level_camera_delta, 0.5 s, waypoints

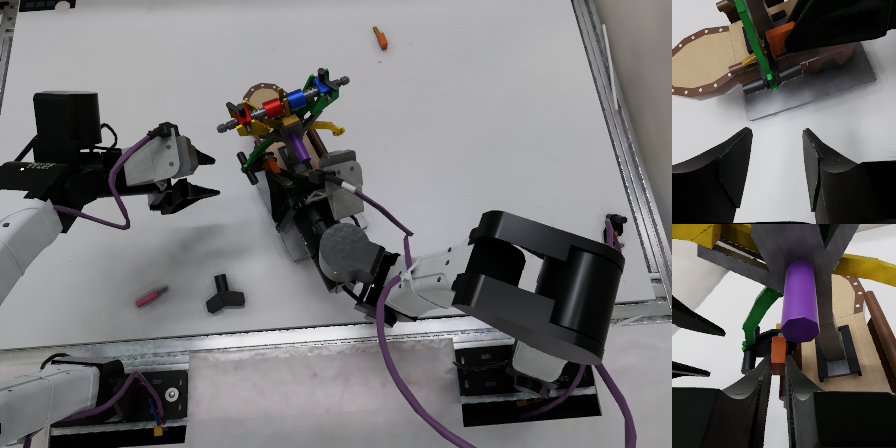R -93 662 311, -46 -4 89, 80 41 43, 11. L -189 657 307, 85 45 27, 20 21 -96, 44. Camera 804, -1 94 33, 100 1 0

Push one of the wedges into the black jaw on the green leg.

R502493506494503499489 L500500500500500500499
